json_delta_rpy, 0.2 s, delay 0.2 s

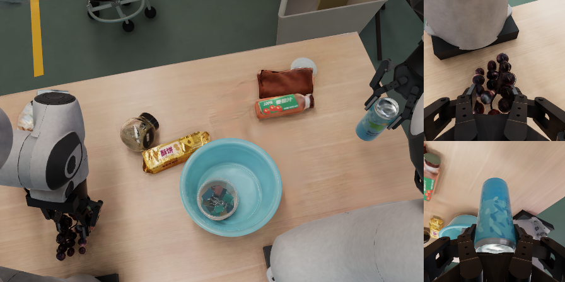R 258 -431 215, -32 49 -81, -84 -55 0, 49. L 167 244 54, -54 18 -82, 32 95 0, 43. Camera -38 -29 992, 36 -6 -93, -17 -99 0

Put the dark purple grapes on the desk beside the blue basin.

{"right": {"grip": 0.11}, "left": {"position": {"x": 0.5, "y": -0.3, "z": -1.6}, "grip": 0.13}}
